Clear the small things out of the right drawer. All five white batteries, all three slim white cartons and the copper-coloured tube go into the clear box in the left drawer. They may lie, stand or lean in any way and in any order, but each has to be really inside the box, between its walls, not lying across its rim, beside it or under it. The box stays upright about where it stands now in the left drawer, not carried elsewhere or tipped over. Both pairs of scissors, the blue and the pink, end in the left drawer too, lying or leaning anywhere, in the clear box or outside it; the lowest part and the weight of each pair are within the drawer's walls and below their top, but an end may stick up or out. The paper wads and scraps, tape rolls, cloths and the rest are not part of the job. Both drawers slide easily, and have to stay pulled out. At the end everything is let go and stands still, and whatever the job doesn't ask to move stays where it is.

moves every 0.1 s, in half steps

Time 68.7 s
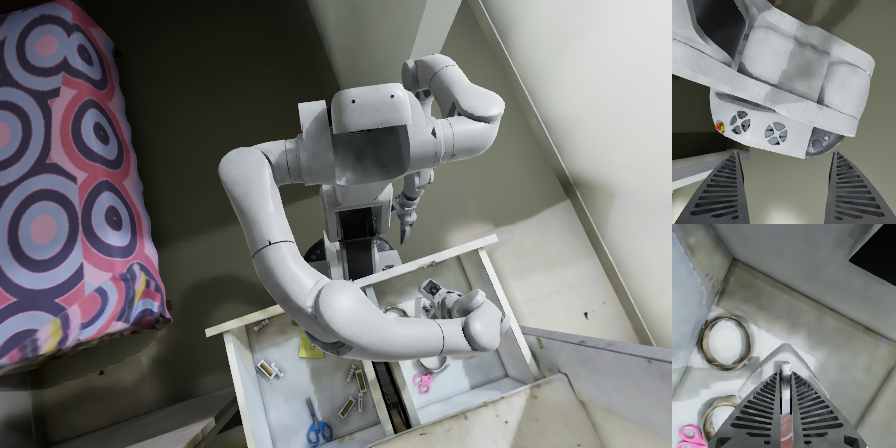C577 R573751243500600500570500571012e497643240 L563835318491592461456531584119e570685400 E500527

R498512498
R498512498
R496510497
R496506497
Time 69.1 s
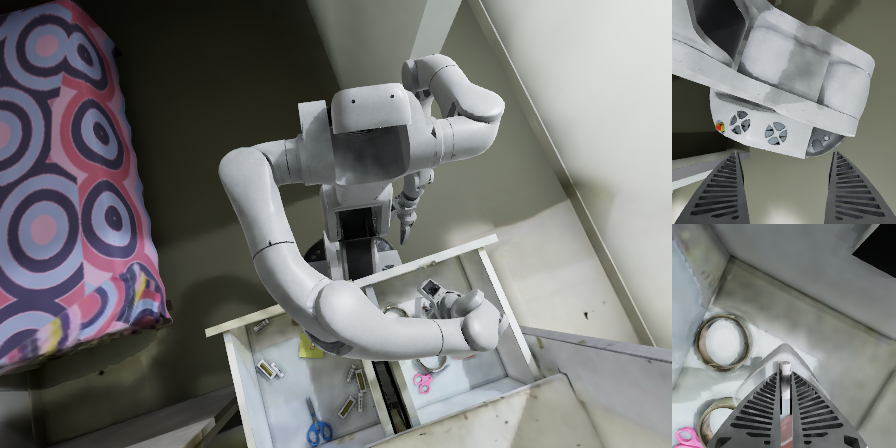C577 R574753243500600500570500571012e497644240 L563835318491592461456531584119e570685400 E500527

R496504497
R496504497
R496504497
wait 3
R500498500500502500514
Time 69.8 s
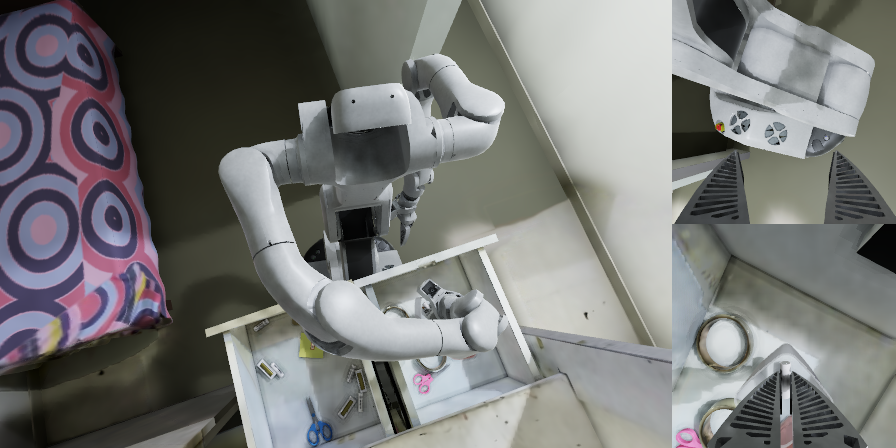C577 R573753243500600500570500571012e497644240 L563835318491592461456531584119e570685400 E500527

R500496500500500500507
R498450500502500500505
R498404500
R483386481498504498500
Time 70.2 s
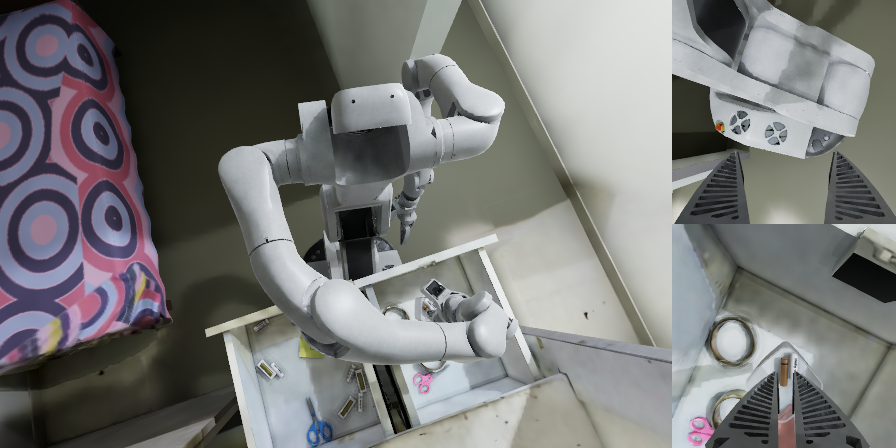C577 R572742243500600501571499570019e495638240 L563835318491592461456531584119e570685400 E500527

R463392464494506497500
R455406453494508497500
R455420453494508497500
R454438457496508497500
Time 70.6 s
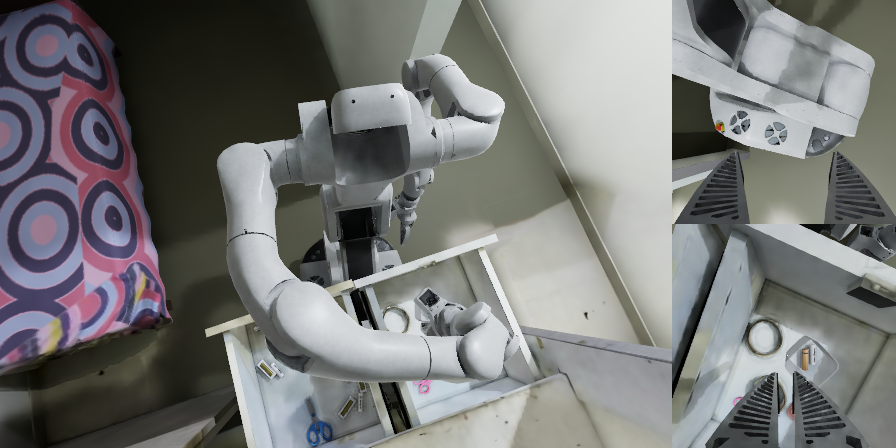C577 R563726234501600497575501567019e484625237 L563835318491592461456531584119e570685400 E500527

R455450461496508497500e457434506
R452462458496508499500e456438508
R452464454494506499500
R450478458496506497500
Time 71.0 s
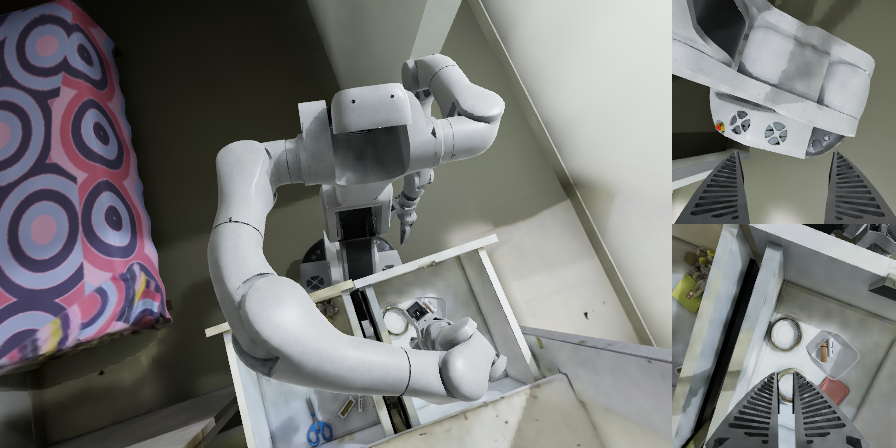C577 R555720226501600495578502563019e477616238 L563835318491592461456531584119e570685400 E500527

R446488453496506497500
R444492453496508497500
R444494455496508497500
R446496453496508497500
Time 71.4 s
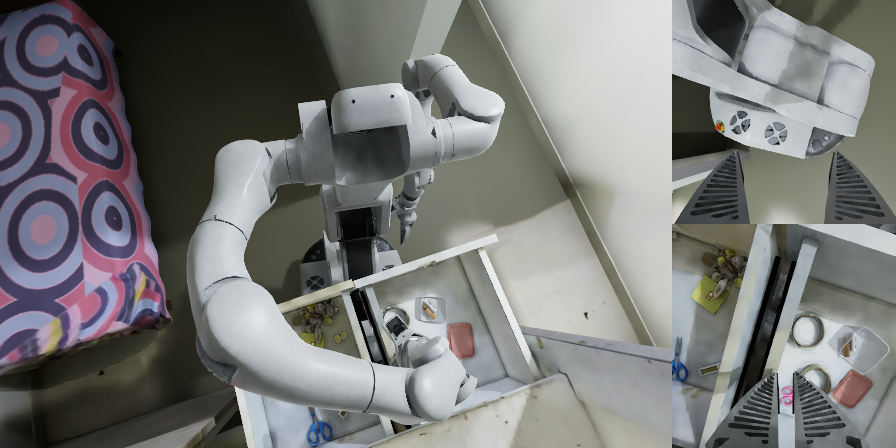C577 R544719217502600492581503559019e466615237 L563835318491592461456531584119e570685400 E500527

R447496451494508497500
R446496453496508497500
R446496453496508497500
R446500453496506497500
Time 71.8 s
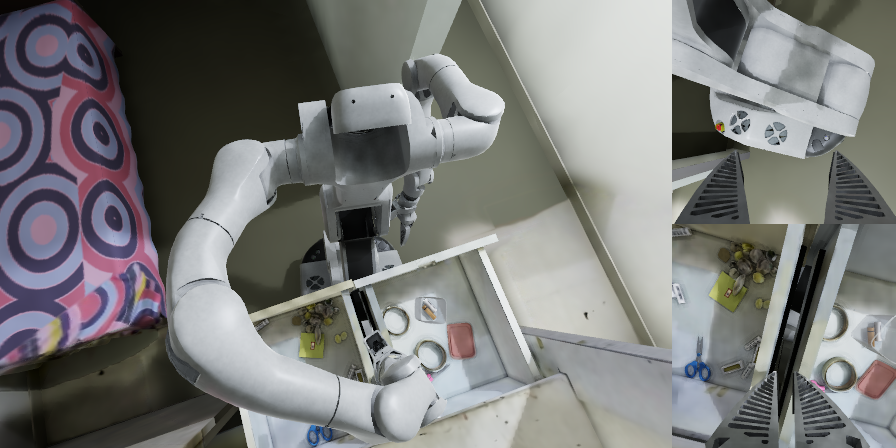C577 R532719206504599488584503553019e455615237 L563835318491592461456531584119e570685400 E500527

R448504456496506497500
R448510456496508497500
R450514456496508497500
R452518456496508497500
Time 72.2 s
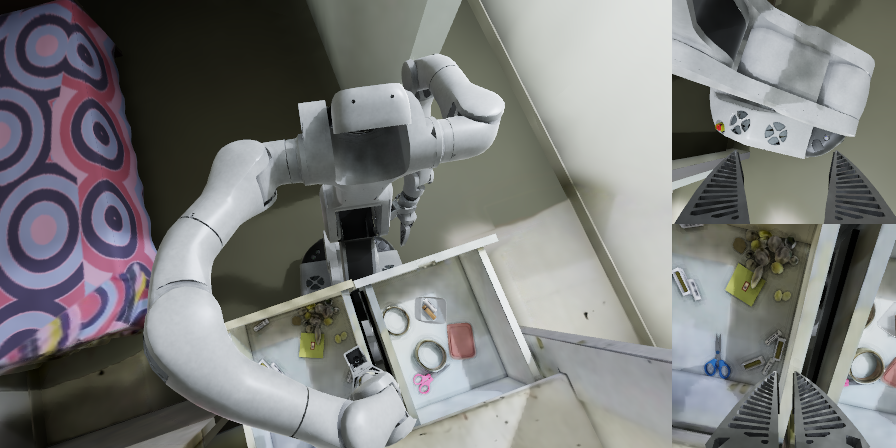C577 R522721196504599484587504549019e447618237 L563835318491592461456531584119e570685400 E500527

R452522456498506498500
R454526455498506498500
R454528455498508498500
R454528457498508498500e468538499
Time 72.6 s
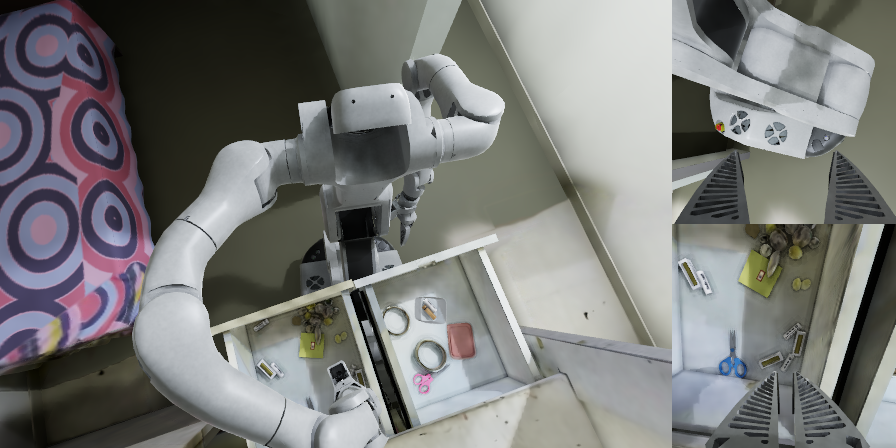C577 R513726185505598482589504545019e441623237 L563835318491592461456531584119e570685400 E500527

R454528457496508497500e467540501
R454528457497508495500
R458526455497508495500
R459526453497508495500
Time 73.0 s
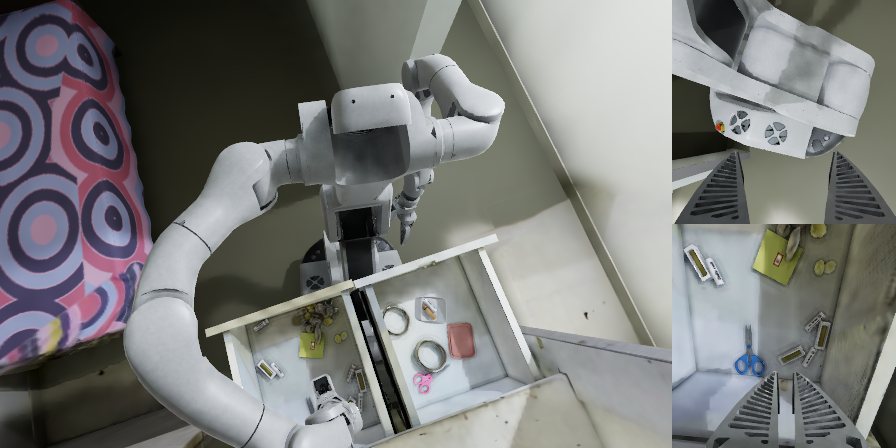C577 R504732176506597478592503540019e435629238 L563835318491592461456531584119e570685400 E500527

R456528455499508496500
R452530456498508498500
R452530456498508498500
R471518477
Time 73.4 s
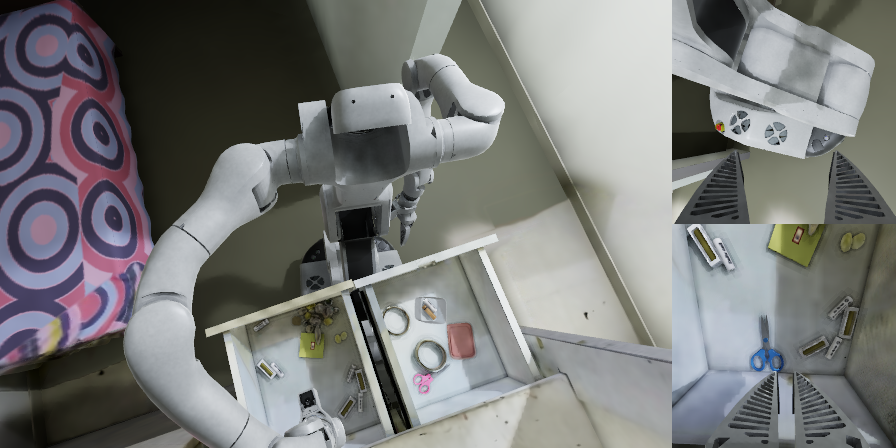C577 R496737166507597475594502535019e433634238 L563835318491592461456531584119e570685400 E500527

R474516482500504498500
R473518476498504498500
R471518475
R482512487
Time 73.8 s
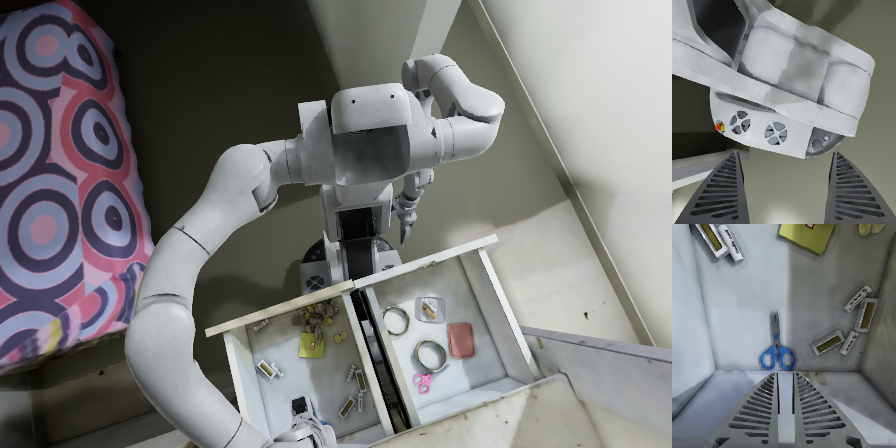C577 R491740161508596474595501533019e432637238 L563835318491592461456531584119e570685400 E500527

R489514492500502500500e498520500
R493518493e498522500
R493520495
R497514495
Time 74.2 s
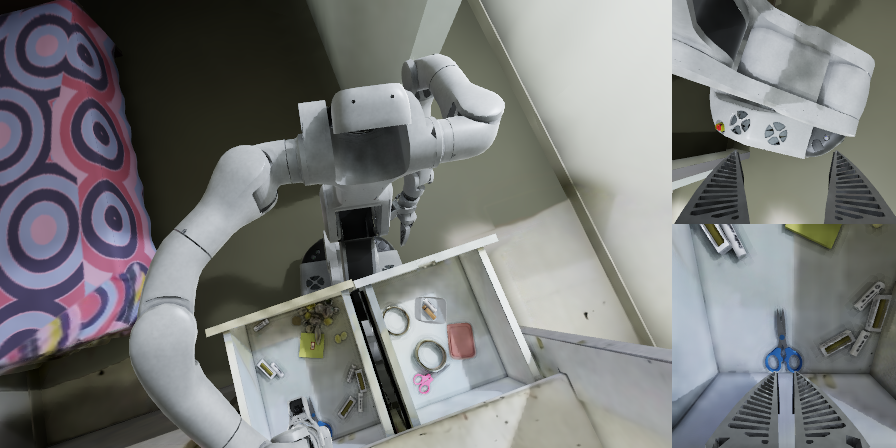C577 R489744159507596474595501531019e432640238 L563835318491592461456531584119e570685400 E500527

R501508494
R501506496
R501506496
R503506496500500498500
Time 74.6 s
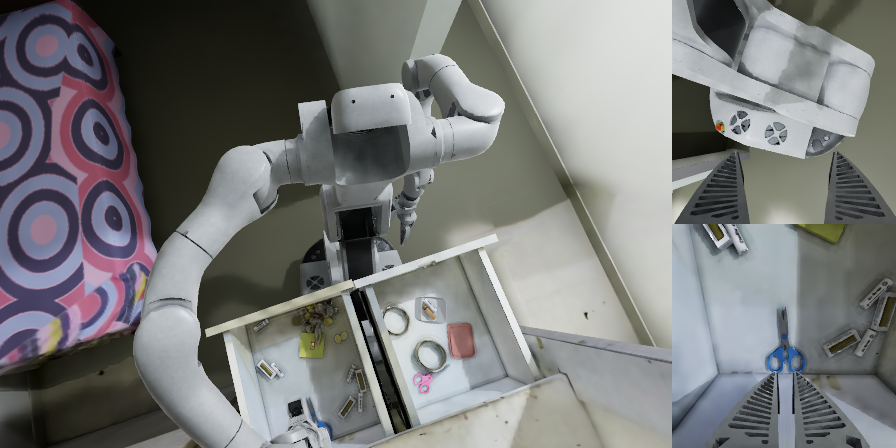C577 R488745158507596474595501531019e432641237 L563835318491592461456531584119e570685400 E500527

R503506496
R503504496
R504500499
R506496501
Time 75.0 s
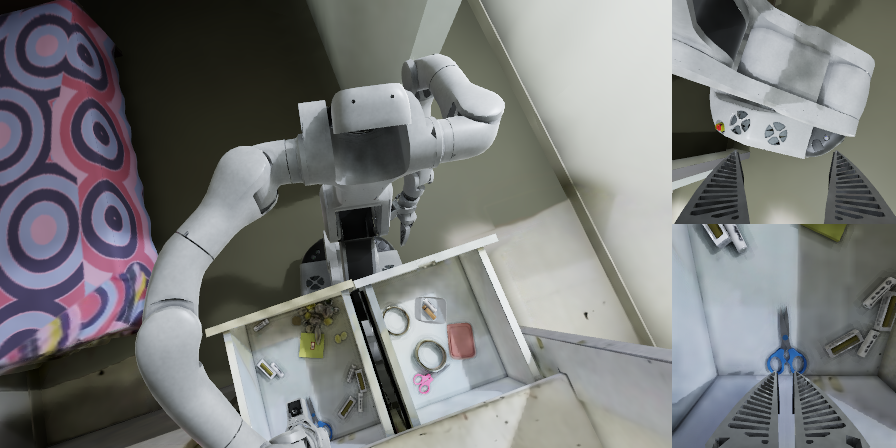C577 R488747158508596474595501531019e433642237 L563835318491592461456531584119e570685400 E500527

R506496499
R506496499
R504496499
hold
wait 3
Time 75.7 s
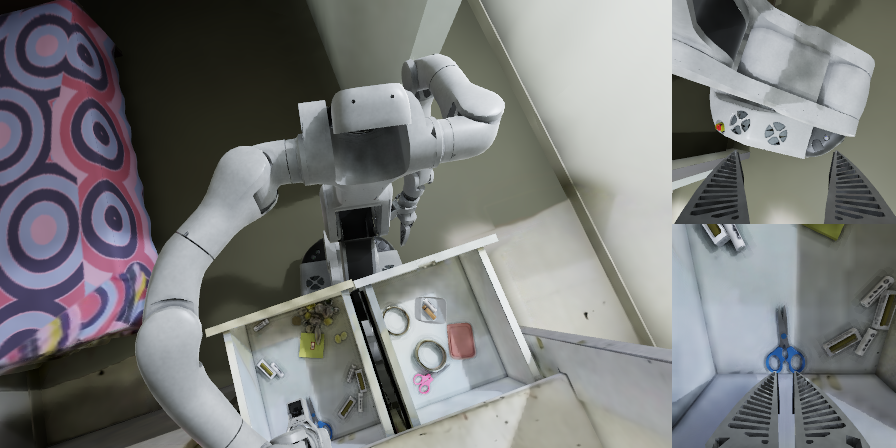C577 R489746158508596474595500531019e433642237 L563835318491592461456531584119e570685400 E500527

R503516496498498500540
R503532490498498500540
R506540489500498500540
R506542487500498500528
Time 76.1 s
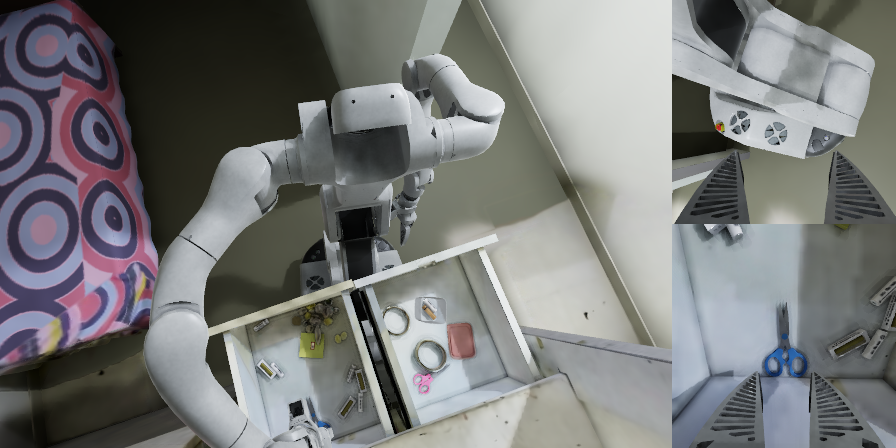C577 R489752156509596474594501533071e434645236 L563835318491592461456531584119e570685400 E500527

R506540489500498500517
R503536490500500500506
R503528492
R503524494
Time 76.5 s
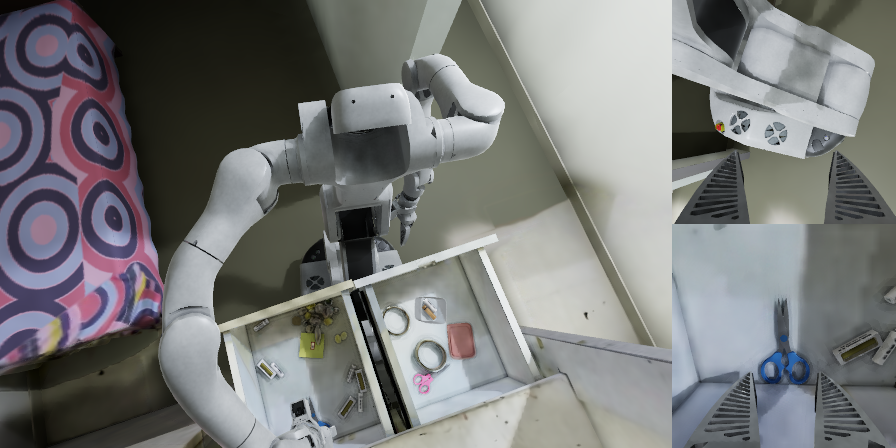C577 R490758154509596474594500533081e437648235 L563835318491592461456531584119e570685400 E500527

R501520494
R501516494
R499514496
R499514496
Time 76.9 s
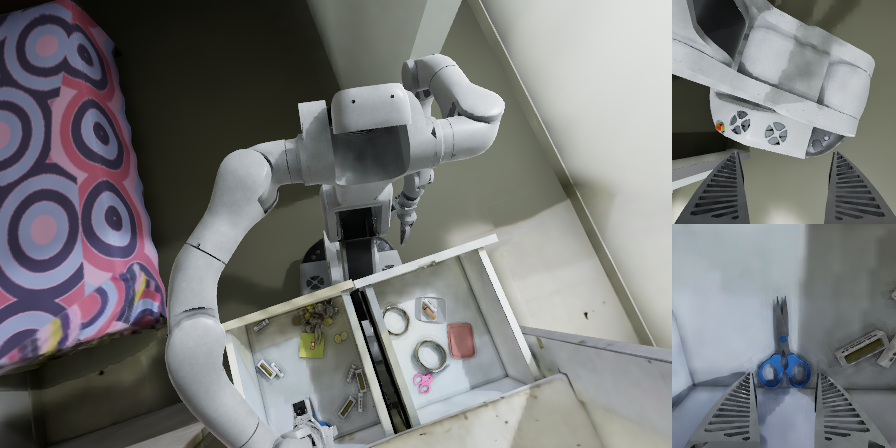C577 R490761154509596474594500533081e439650235 L563835318491592461456531584119e570685400 E500527

R499514496
R499514496
R499512496
R498508498
